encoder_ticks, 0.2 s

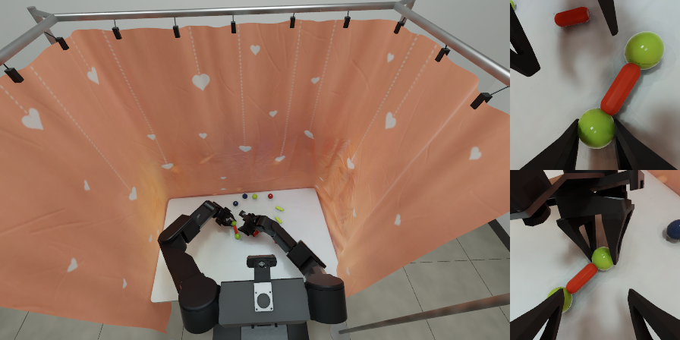R joints -29 8 42 -86 -33 21 56, 436 89 74, 29 69 -66, 90 -43 -5, 61. L joints 58 -31 -75 65 -37 -56 48, 473 145 27, -15 -62 -77, -72 61 -35, 33. Camera -117 26 1252, 63 -2 -78, -3 -100 -1
1721,2138,2530,1073,1676,2286,2682,61,2710,1696,1197,2787,1630,1413,2593,33

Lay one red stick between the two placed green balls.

1712,2150,2521,1091,1655,2346,2704,63,2710,1696,1197,2787,1630,1413,2593,26
